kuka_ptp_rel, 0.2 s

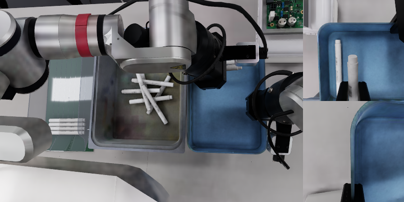R joints -10 -66 22 -119 117 -69 -57, 220 -271 154, -1 23 -97, -4 97 23, 2. L joints -92 13 -78 -74 -106 -62 -87, 303 -163 213, 1 -30 -96, -100 -5 0, 12. Camera 134 -186 856, 13 26 -96, 7 -96 -26

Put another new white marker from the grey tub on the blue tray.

R: GRIP(0.0)
L: PTP_REL {A1 1.31, A2 -7.25, A3 -1.19, A4 12.18, A5 0.42, A6 2.93, A7 5.75}
L: GRIP(10.2)
